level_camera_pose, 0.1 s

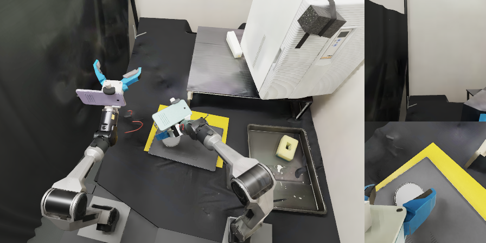R -48 883 498, -34 80 50, 82 0 57, 120. L -244 618 658, 11 -28 95, 99 1 -11, 135. Camera 969, 1 85 53, 100 -1 0
R488721374466580550582500557120 L439654415511472595599501489135

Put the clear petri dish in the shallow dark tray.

R488727375467582547582500557120
